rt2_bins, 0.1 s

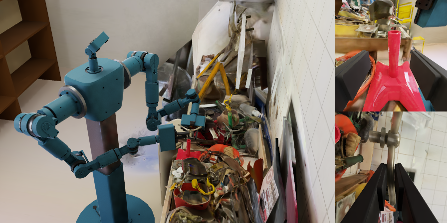R 434 199 224, 70 71 3, -16 12 98, 10. L 409 292 135, 40 -89 -20, -91 -41 -1, 50. Base. Head 21 48. Camera 1147 -1065 1366, -46 69 -56, 83 55 0

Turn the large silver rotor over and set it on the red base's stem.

0 127 129 126 133 131 129 255 127 126 127 127 128 128 79 128 128 128 128 128
